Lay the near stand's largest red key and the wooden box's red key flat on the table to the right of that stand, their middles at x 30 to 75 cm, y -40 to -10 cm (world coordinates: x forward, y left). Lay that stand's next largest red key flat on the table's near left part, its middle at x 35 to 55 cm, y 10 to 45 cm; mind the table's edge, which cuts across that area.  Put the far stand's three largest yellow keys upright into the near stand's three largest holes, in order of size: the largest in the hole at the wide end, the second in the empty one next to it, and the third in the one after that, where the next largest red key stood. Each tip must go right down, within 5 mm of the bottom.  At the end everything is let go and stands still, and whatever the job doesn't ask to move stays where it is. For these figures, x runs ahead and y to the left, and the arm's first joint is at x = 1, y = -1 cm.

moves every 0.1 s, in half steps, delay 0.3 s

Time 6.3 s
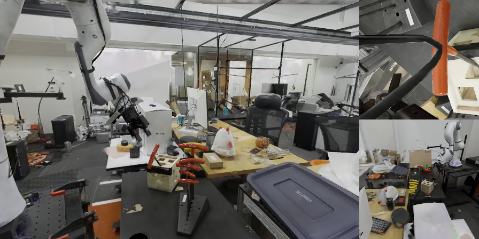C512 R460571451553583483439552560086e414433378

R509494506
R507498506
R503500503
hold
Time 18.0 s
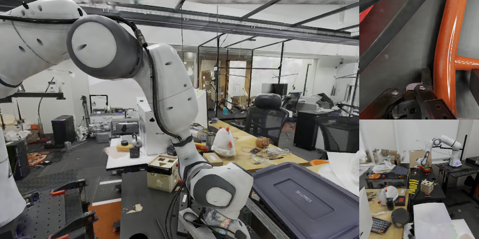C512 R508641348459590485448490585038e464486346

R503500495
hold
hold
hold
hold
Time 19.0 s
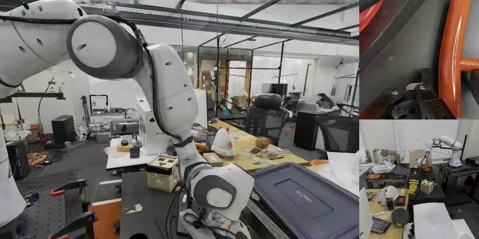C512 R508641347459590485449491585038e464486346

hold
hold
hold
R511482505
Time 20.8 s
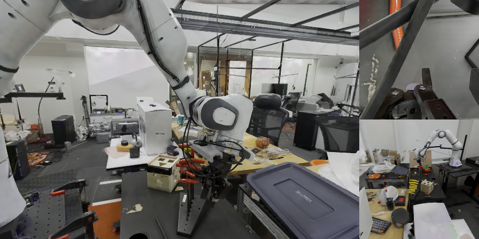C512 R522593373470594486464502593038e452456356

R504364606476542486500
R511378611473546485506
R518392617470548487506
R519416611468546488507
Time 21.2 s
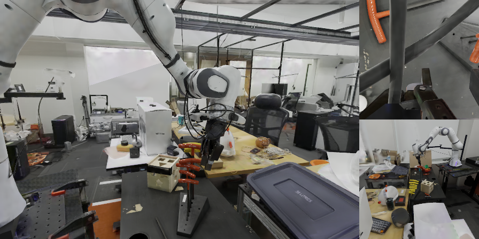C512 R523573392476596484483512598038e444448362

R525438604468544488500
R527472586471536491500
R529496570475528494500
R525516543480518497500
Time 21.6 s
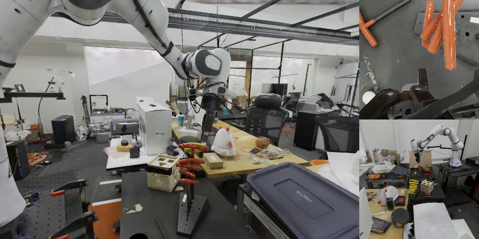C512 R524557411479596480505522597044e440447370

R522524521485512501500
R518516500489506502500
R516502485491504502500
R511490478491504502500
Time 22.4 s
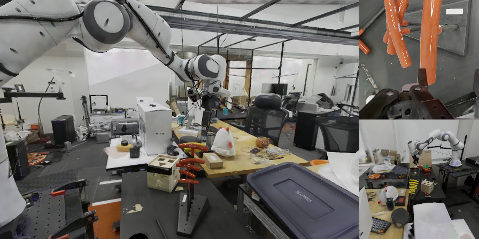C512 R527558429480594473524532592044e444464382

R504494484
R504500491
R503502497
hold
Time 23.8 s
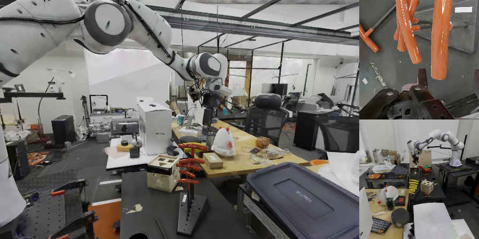C512 R527556427479593469524535591044e445465382

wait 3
R489512495500500498500
R481526492503498497500
R471548483
R462564477503498495500
R461566473503498495500
R461562473501500494500
R469548476
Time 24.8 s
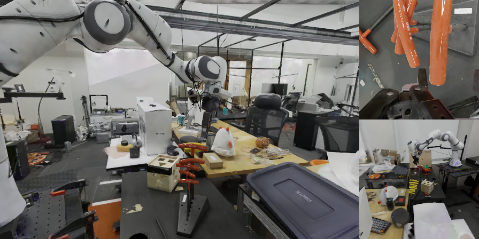C512 R526561426479593470523535591044e444464382

R476534480
R483516486501502494500
R488504489501502494500
R492496492501504494500
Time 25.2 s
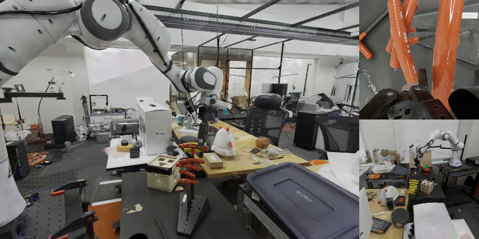C512 R522570423480593470522534591044e444462381

R494494492501504494500
R493494494501504494460
R495496495501504494460
R492498492501502496460
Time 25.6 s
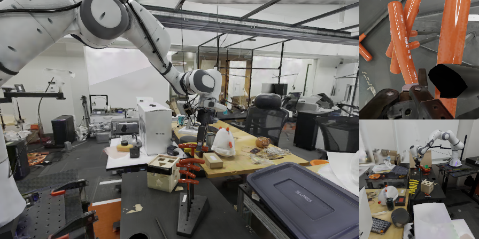C512 R521573422480593470521534591044e443461381

R490502491500502498469
R492506492498502500478
R495506495498500500481
R497506495498500501481
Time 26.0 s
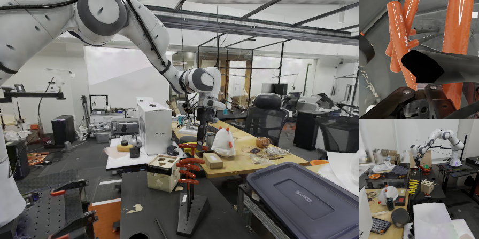C512 R521571423481594471523533592023e442459380

R499506496498500501481
R499506496
R499506496
R499506496
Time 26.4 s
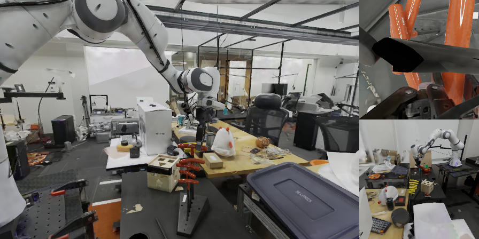C512 R520571422482594472524532592020e442457380

R499506496
R499506496
R499506496
R499506498
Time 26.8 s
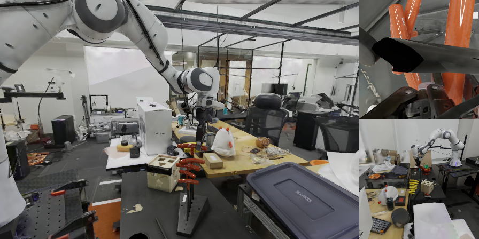C512 R520571422482594471524532592020e441457380

R498506500
R498506500
R498506501
R500506502
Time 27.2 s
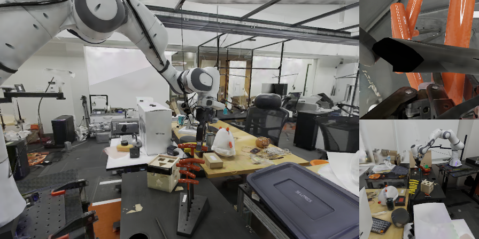C512 R520571422483594471524533591020e441457380

R501506504
R501506504
R503506505
R503506507
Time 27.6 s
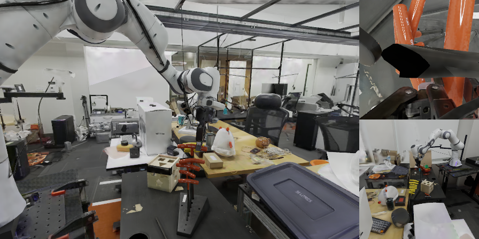C512 R520571421482594470524533591020e441457380

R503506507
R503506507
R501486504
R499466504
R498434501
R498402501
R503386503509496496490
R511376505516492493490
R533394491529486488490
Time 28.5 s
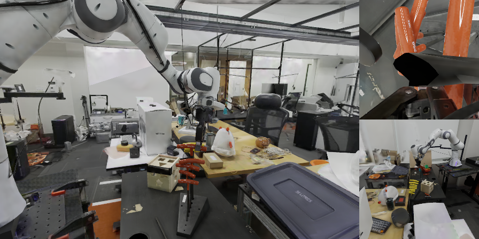C512 R519571420481593469524535591020e441456380

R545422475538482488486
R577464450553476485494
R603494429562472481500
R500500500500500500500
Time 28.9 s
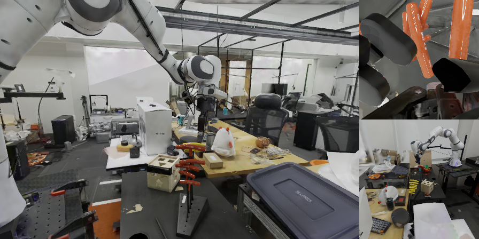C512 R522559419484595473522530593004e439451377

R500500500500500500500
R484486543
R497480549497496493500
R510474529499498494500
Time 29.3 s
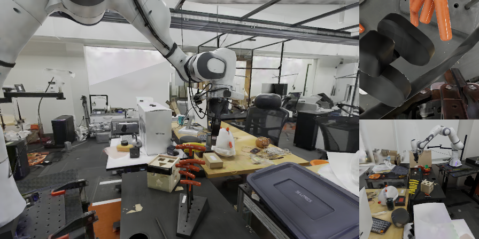C512 R532561408486598488517514597001e440447369

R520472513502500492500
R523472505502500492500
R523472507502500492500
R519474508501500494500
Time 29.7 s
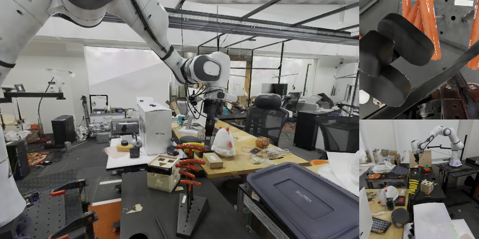C512 R527562413485598486516517597001e440448371

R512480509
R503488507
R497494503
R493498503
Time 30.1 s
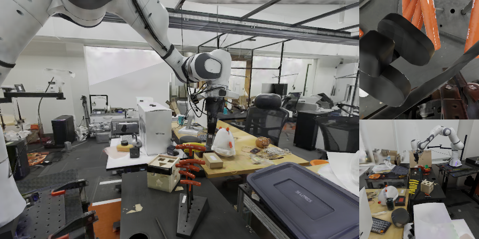C512 R530560413488598486517516597001e440448371

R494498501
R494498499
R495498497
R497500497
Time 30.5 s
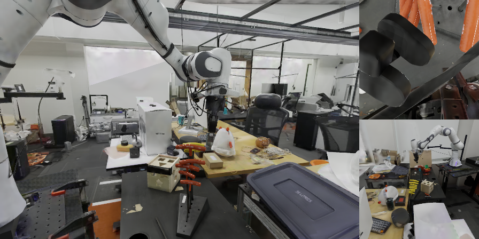C512 R531559414488598486517516597001e440448371

hold
hold
hold
R498486501498500500500
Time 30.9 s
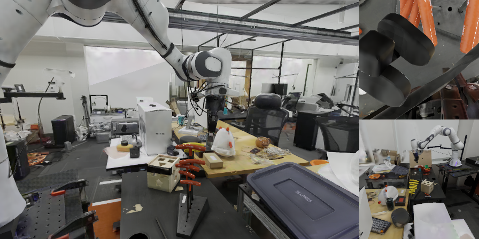C512 R531558413488598486517516597001e440447370

R500470502494500499500
R493454521488504499518
R488444542484506498517
R480450569480506497536
R474462586478506497527
R474484584478506497524
R482506578480506497515
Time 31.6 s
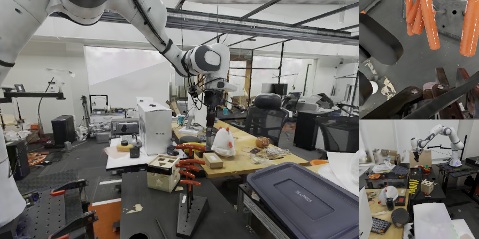C512 R528552415487597481519521596016e438447372

R496526554484504498506
R506540536490502498500
R514536518494502499500
R518526510
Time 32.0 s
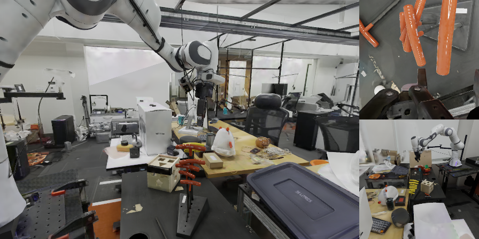C512 R522546426487595473521529593045e436448377

R521514509
R519508508
R516508510
R514510509
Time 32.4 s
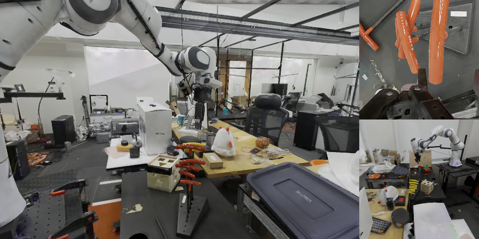C512 R520550429486594470523533592045e437452380

R512510509
R506510510
R502506509
R499502506
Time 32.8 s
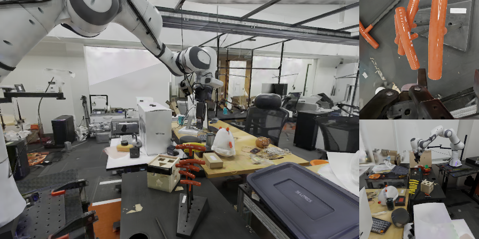C512 R522550429487594470523533592045e437453381

hold
R498496500
R499496498
R496498499
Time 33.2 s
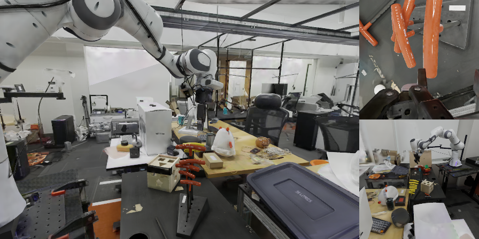C512 R522552430488594468523534591045e438455382

R496498499
R496500499
R497498497
R497498497
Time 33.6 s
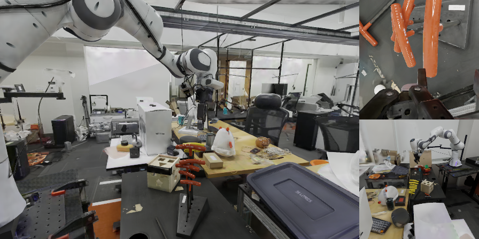C512 R523551430487594469523533591045e438455383

R497498497
R494510490
R491524484
R486544470501500502500
R484562461503500503500
R485570460
R483572459504500501500
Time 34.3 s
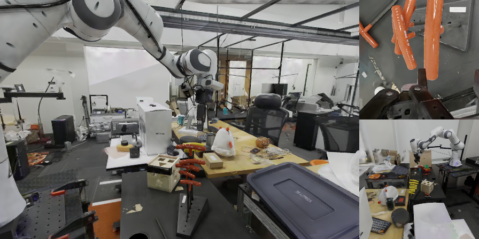C512 R522553429486594468523534591045e438455382

R483564467
R485558476
R487546485
R490536490
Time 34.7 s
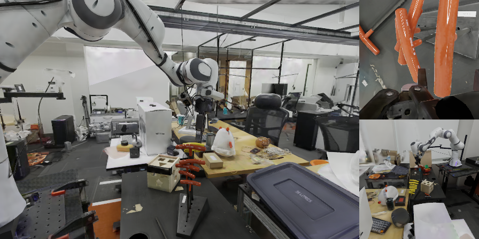C512 R520563423483593468523535591045e439455381

R495524495
R499512498
R502506500
R501504502
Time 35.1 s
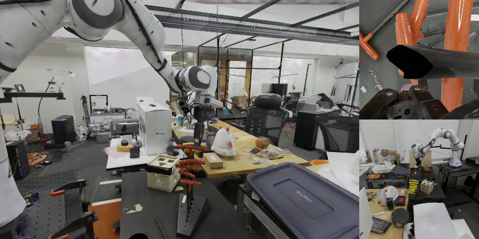C512 R518570421483593468523535591045e439455381

R501504502505498497460
R501504502505498497460
R500502500502498499460
R499500498502498499468
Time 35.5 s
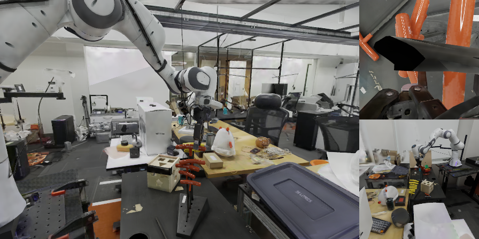C512 R518570420483593468523535591043e439455381

R498498500502500500478
R498498500500500500481
R498498501500500500481
R500498502500500500481
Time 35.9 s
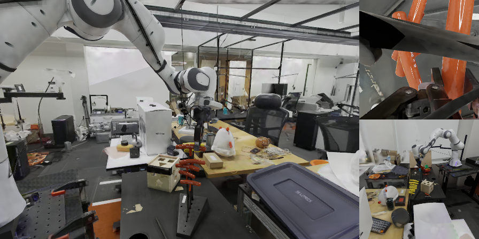C512 R518571420484594470522533592020e439455381

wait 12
R496478499
R494458499
R493426496
R489400495
R489398493502498500490
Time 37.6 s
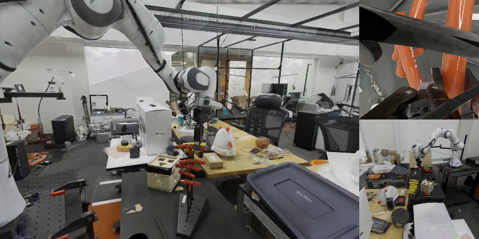C512 R518571420484594470522533592020e439453380

R490404491
R500432482511492496490
R509456471519488496490
R542482444535484492490
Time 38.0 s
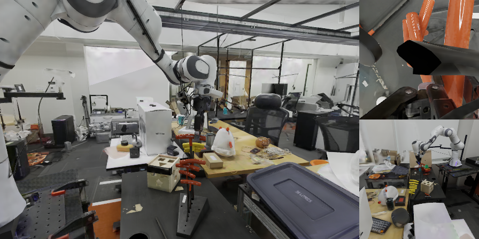C512 R518558421485595471523531592020e436448378

R569496422546480488490
R598516395556476488490
R613530384562472488490
R613558395564472488490
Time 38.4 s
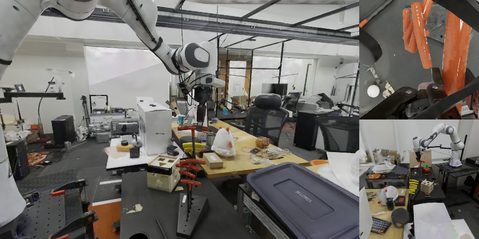C512 R521550420489597479518523596020e433442373

R611580411562472490490
R594608450555474492490
R584634483549476493490
R564646523538482494490
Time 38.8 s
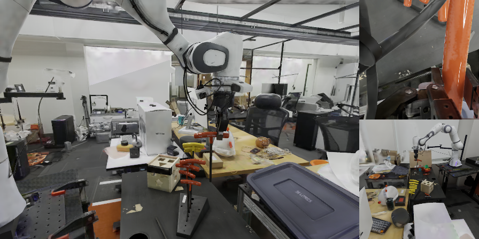C512 R539553402496599513504487599020e438440359

R550652549530488497490
R538640550519494496490
R532626540513496497490
R532612503509500496490
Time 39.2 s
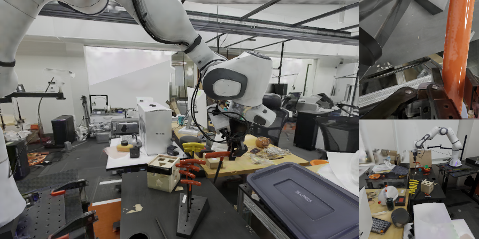C512 R546570395495593535492464593020e448449350

R533602471505502497490
R533596446
R534592434
R532596433
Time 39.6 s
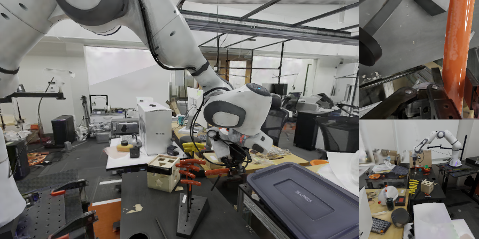C512 R547588399494591540489460591020e456461350

R527608435
R524618440
R524624442
R522628448
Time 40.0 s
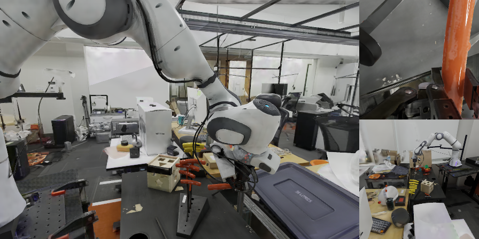C512 R549596392494591541489458590020e459467347

R523632454
R520638459
R519640463
R517636471
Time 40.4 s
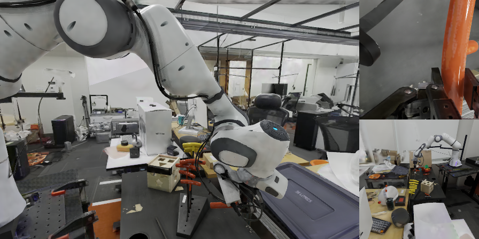C512 R550608383494591542489458590021e462475343

R516632475
R517614481
R516596483
R516572485
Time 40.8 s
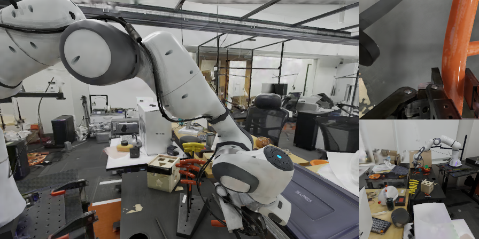C512 R551624377494590543490457590021e465489341

R513552487
R509540488
R507532489
R504530491
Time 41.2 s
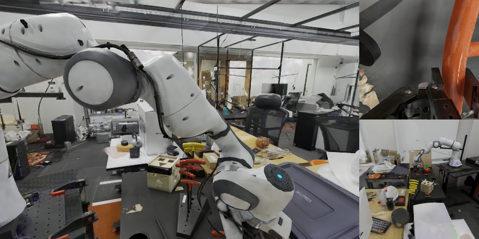C512 R552633376494590543490456589020e465498341

R504530491
R502528490
R500524492
R500518492
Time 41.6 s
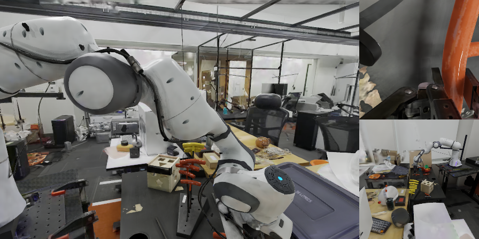C512 R553635376495590543490456589020e465500341

R501508494
R501500496
R503496497
R500494498
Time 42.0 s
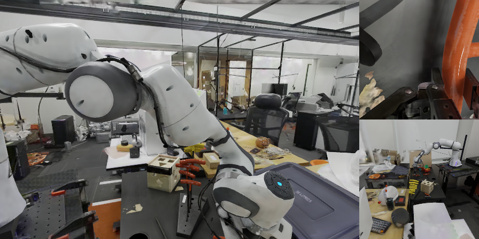C512 R553639375495590542489457590020e465503341

R499496498
R498496500
R496496499
R498496501
